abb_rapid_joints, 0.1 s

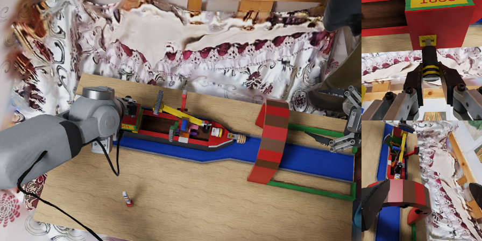R joints 70 4 -97 106 54 -3 -49, 492 -212 470, 47 73 -50, 86 -26 43, 91. L joints -53 -44 104 -101 45 -21 33, 606 212 271, 56 -11 -82, 17 99 -1, 19. Camera 106 59 1290, 40 1 -92, 3 -100 0
T_ROB_R: MoveAbsJ [69.9,4.5,-97.4,105.9,53.7,-3.2,-49.0], vmax, fine, tool0;
T_ROB_R: g_MoveTo 90.8;
T_ROB_L: MoveAbsJ [-53.4,-43.8,103.6,-100.8,45.3,-20.8,33.0], vmax, fine, tool0;
T_ROB_L: g_MoveTo 18.9;

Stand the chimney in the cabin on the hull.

T_ROB_R: g_MoveTo 91.2;
T_ROB_L: MoveAbsJ [-52.9,-44.0,103.7,-100.5,45.6,-20.6,32.7], vmax, fine, tool0;
T_ROB_L: g_MoveTo 0.0;
